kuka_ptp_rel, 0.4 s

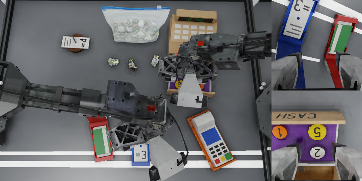R joints -18 9 28 -1 55 -102, 98 -146 73, 1 -1 -100, 7 100 0, 40. L joints -6 36 -27 -6 93 59, -75 -4 130, -8 22 -97, -41 88 23, 48. Camera -158 -16 826, 28 1 -96, 0 -100 -1

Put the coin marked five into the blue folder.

R: GRIP(42.2)
L: PTP_REL {A1 -2.08, A2 -0.13, A3 7.89, A4 3.37, A5 -12.57, A6 11.91}
L: GRIP(48.9)
